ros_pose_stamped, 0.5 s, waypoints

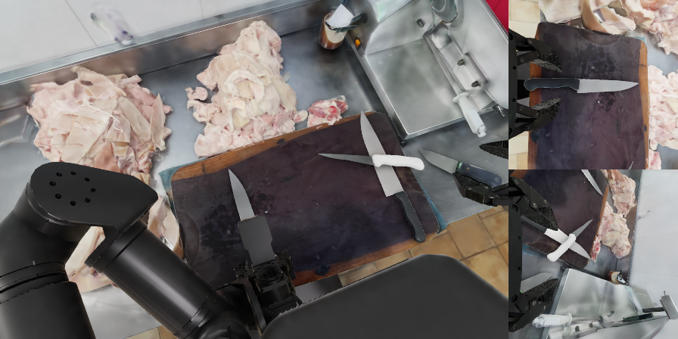R 259 -440 174, 73 32 -60, 39 -92 -1, 95. L 194 33 90, 32 -1 -95, -1 -100 1, 56. Camera 169 56 807, 31 -10 -95, -31 -95 0
right_pose: {position: {x: 0.2592, y: -0.4396, z: 0.1737}, orientation: {x: -0.879, y: -0.174, z: -0.435, w: 0.094}}
right_gripper: {position: 0.0946}
left_pose: {position: {x: 0.1941, y: 0.0328, z: 0.0903}, orientation: {x: 0.987, y: -0.003, z: 0.161, w: 0.004}}
left_gripper: {position: 0.0558}

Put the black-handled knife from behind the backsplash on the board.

right_pose: {position: {x: 0.2109, y: -0.5828, z: 0.0759}, orientation: {x: -0.910, y: -0.358, z: -0.199, w: 0.066}}
left_pose: {position: {x: 0.1942, y: 0.0328, z: 0.0904}, orientation: {x: 0.987, y: -0.003, z: 0.160, w: 0.003}}
left_gripper: {position: 0.0557}
